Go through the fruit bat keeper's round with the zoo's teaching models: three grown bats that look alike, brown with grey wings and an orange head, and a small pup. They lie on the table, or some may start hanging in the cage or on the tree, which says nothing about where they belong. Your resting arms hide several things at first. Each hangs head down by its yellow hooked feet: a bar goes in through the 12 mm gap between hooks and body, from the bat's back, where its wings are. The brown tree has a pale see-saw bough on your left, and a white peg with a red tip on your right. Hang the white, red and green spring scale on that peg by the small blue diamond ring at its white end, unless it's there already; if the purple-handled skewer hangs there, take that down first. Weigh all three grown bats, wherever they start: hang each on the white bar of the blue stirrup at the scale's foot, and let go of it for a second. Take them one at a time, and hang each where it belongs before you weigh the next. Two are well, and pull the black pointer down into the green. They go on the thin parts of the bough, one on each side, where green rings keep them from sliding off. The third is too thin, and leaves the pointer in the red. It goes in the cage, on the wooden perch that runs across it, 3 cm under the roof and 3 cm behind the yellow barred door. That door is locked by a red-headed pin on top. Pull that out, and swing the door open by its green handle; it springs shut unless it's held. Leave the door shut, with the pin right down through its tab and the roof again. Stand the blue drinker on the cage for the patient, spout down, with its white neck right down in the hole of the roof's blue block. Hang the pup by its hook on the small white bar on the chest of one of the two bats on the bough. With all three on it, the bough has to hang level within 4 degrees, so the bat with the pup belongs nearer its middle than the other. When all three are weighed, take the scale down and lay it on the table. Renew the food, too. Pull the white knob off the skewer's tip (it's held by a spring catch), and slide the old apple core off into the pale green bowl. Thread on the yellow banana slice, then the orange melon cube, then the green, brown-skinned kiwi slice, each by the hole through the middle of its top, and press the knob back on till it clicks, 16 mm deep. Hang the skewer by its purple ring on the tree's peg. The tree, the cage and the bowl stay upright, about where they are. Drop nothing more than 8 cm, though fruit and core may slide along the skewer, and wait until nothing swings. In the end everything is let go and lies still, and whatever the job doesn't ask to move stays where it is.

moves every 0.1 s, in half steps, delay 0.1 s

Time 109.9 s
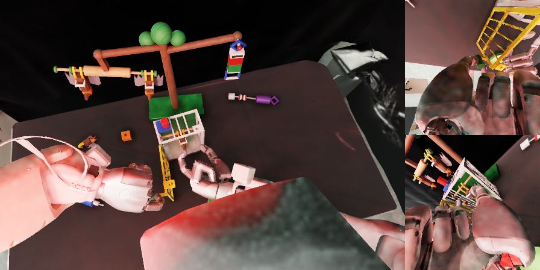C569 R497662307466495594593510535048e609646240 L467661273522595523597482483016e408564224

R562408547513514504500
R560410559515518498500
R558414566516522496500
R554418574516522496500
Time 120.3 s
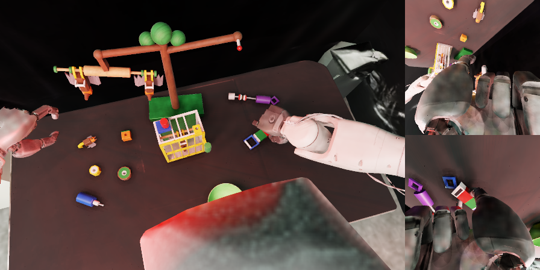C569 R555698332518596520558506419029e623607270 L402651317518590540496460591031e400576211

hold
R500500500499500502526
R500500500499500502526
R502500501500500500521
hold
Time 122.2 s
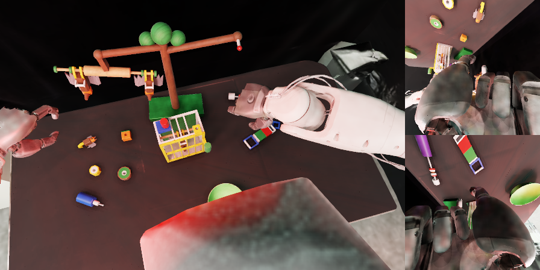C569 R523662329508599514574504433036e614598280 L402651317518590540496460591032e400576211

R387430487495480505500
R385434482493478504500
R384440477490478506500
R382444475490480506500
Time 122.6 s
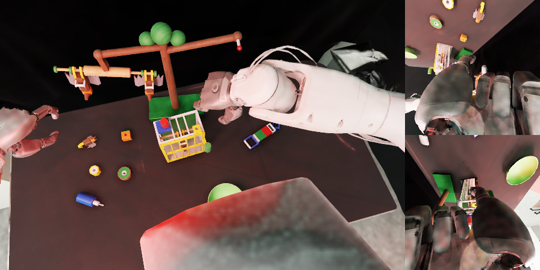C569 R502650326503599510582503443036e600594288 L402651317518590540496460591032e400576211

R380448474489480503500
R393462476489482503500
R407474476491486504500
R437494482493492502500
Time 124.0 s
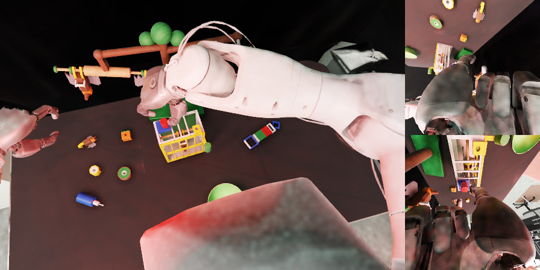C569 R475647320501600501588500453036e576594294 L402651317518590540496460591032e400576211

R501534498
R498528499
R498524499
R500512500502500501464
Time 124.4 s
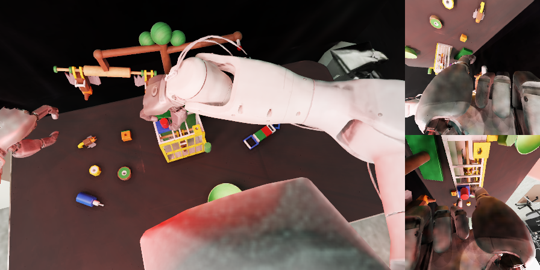C569 R474652320502600501588499452036e576596294 L402651317518590540496460591032e400576211

R500502500502500501464
R500500500500500500487
R500500500500500500487
R500500500500500500487
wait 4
R500488500
R500476500
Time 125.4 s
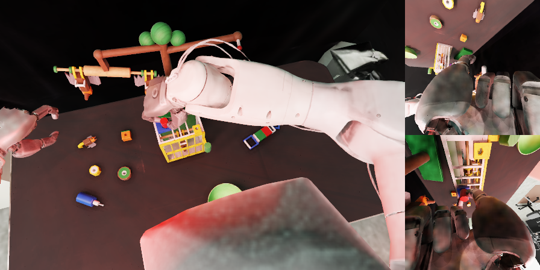C569 R475652320502600501588499452016e576596294 L402651317518590540496460591032e400576211

R500460500
R500452500
R515458500
R530470498
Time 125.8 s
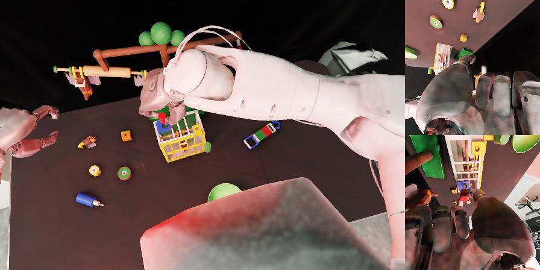C569 R476643320502600502588499452016e579593294 L402651317518590540496460591032e400576211

R564482495499500502490
R591490493
R586502497498502501490
R568510496
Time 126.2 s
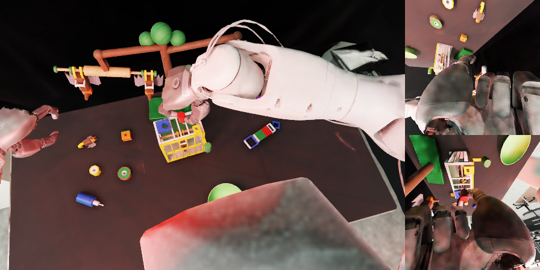C569 R491641318500600501588500452016e591592292 L402651317518590540496460591032e400576211

R540520499
R514524502
R502514499
hold
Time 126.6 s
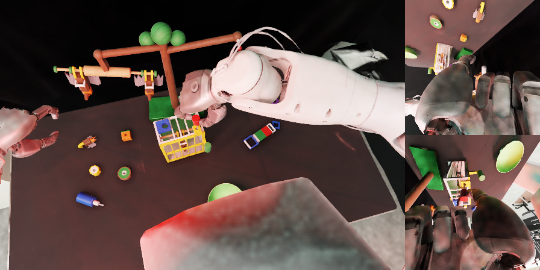C569 R496645318500600500588500452016e597593290 L402651317518590540496460591032e400576211

hold
hold
R500504500500500508490
R500508500500500515490
R504512501500502508490
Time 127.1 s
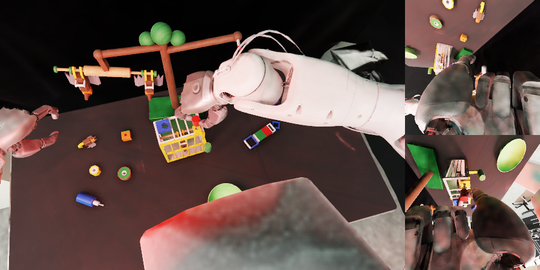C569 R496645318495600500588505452016e599594289 L402651317518590540496460591032e400576211

R502512501
R500512500
R500512500
R500508500
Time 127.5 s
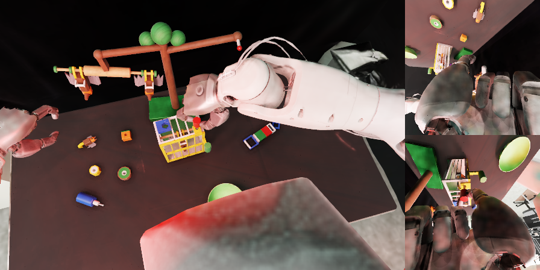C569 R496648318494600500587505452016e600596288 L402651317518590540496460591032e400576211

hold
hold
hold
R500510500
R500520500
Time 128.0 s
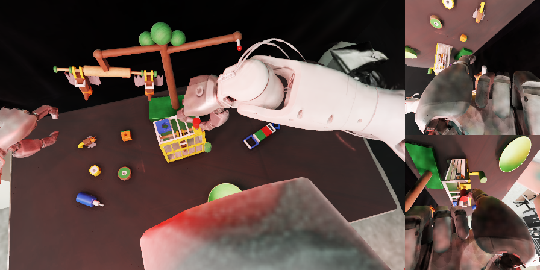C569 R496649318494600500587505452016e600596288 L402651317518590540496460591032e400576211

R500524500
R500522500
R500512500
hold
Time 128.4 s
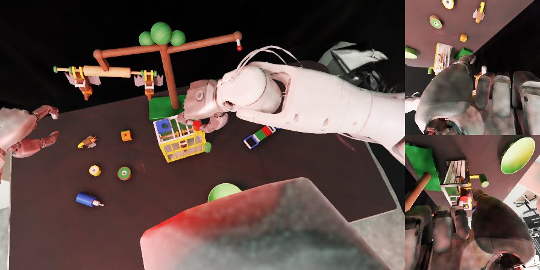C569 R496653318494600500587505452016e599597288 L402651317518590540496460591032e400576211

hold
hold
R500500500500500500523
R500500500500500500523
R500500500500500500517
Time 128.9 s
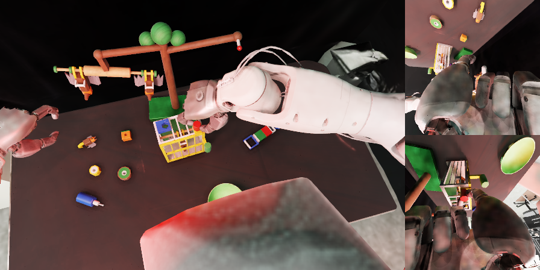C569 R496653318494600500587505452031e599598288 L402651317518590540496460591032e400576211

hold
hold
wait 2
R500480500 L500520506492494500500
R500458500 L501540511484488499500
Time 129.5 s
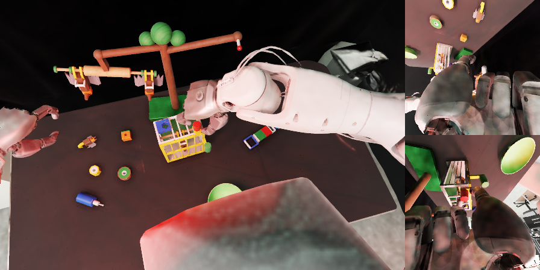C569 R496652318494600500587505452033e600597288 L402652317517591538494462592032e401576214

R500448500 L502570515472478504500
R501450502 L501594519464470511500
R523482523501514496511 L504608516461462512500
R545514540503528490511 L503612513461456512500
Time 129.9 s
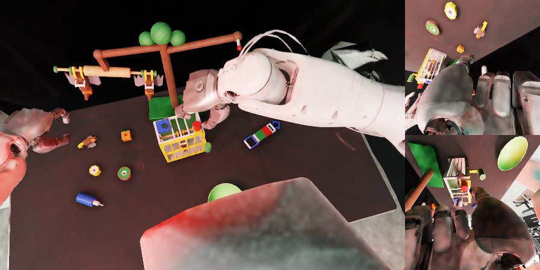C569 R499644321496600502584504445040e602595288 L402673321503599514470487594032e407580227

R564546552504536487506 L504598509469458506500
R577564559504540485500 L504582507479460500500
R584570563501542484500 L501556502487472501500
R582568563500544485500 L504536499494486500500
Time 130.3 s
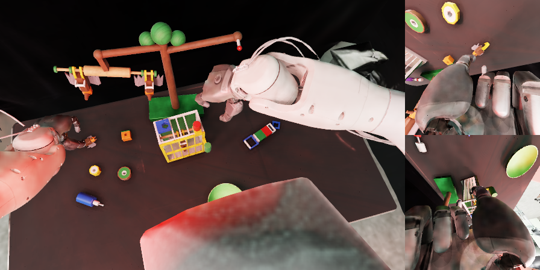C569 R513655333507600503567498425043e605597286 L402688322500600501448499586032e412585237

R584566563501546488500 L502518501498494499500
R586564564501546488500 L502506499
R585564566501546488500
R585562566503546488500
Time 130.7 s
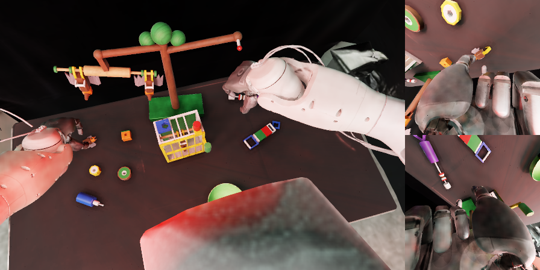C569 R532669347518598500536494407043e606603284 L402690322500600500446500584032e413588238

R583562561507548490500
R583562559507550491500
R569558549506542493500
R556554539507536496500
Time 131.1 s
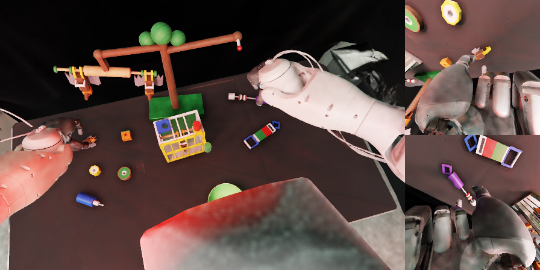C569 R551684361524597498498499400043e603609284 L402690322500600500446500584032e413588238

R533542522504522499500
R518532511502512501500
R505514505
hold
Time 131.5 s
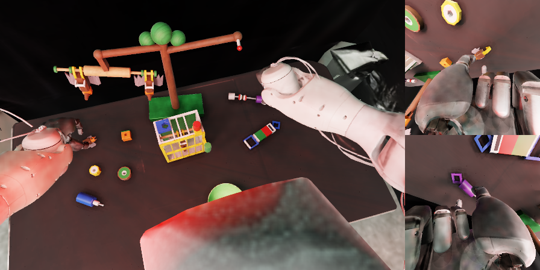C569 R555689363525597498489501401043e600612284 L402690322500600500446500584032e413588238

hold
hold
L498516501
L496532501
L500538500
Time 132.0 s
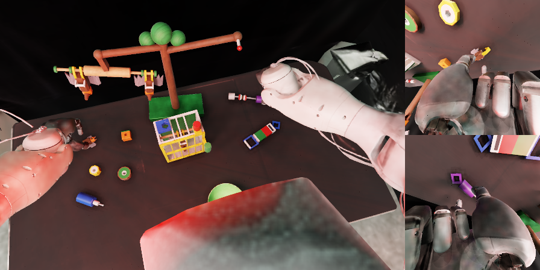C569 R555689363524597498489500401043e600612284 L401693322500600500446500584032e414590239

L500534500
L500526500
L502522501
L502512501500502500467
